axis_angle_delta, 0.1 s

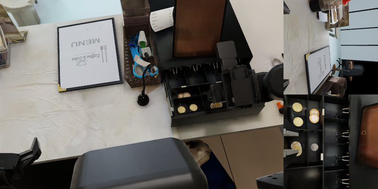R 390 -281 125, 39 -1 -92, 0 -100 1, 26. L 338 317 146, 95 -15 -27, -15 -99 0, 107. Camera 7 -9 891, 48 -5 -88, -14 -99 -2

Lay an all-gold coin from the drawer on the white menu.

right position: 1.0 3.2 0.6; rotation: 0.04 1.00 0.04 11.4; gripper: 0.8
left position: 0.0 0.0 0.0; rotation: 0.88 0.35 0.32 0.1
